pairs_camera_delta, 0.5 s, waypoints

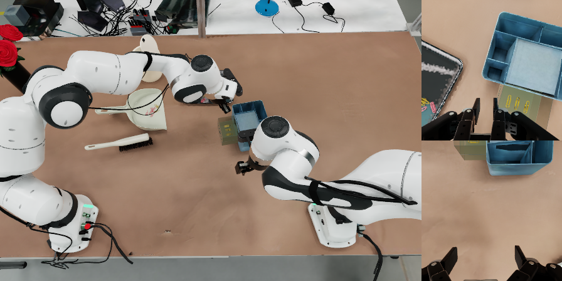R 163 113 997, 1 41 91, 98 -19 8, 88. L 59 -143 1175, 24 31 92, 45 81 -39, 25. Camera 1141, 0 -41 -91

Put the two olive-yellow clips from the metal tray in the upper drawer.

R: position x=+0 y=+0 z=+0 rotation rx=-0.1 ry=+0.0 rz=+0.0 grip=+1 | L: position x=-59 y=-65 z=+79 rotation rx=-9.2 ry=-22.5 rz=-30.9 grip=+1
